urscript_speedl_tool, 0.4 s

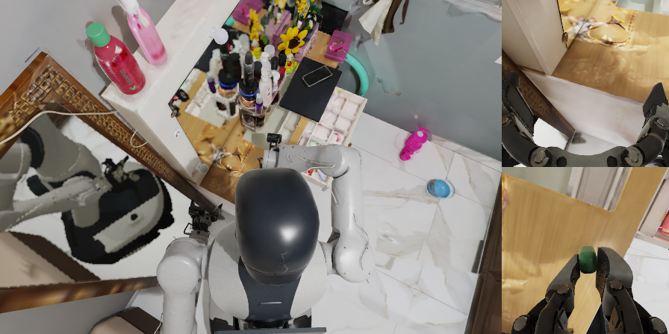R 102 1258 434, 5 93 35, 99 0 -14, 17. L -211 1225 217, 12 25 96, 99 0 -12, 121. Camera 1449, -1 95 30, 100 1 0

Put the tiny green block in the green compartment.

speedl(in_tool([0.054, 0.107, 0.022, -0.03, 0.00, 0.12]), a=5) # right
rq_move(254) # right
speedl(in_tool([0.000, 0.000, 0.000, 0.00, 0.00, 0.00]), a=5) # left
rq_move(0) # left
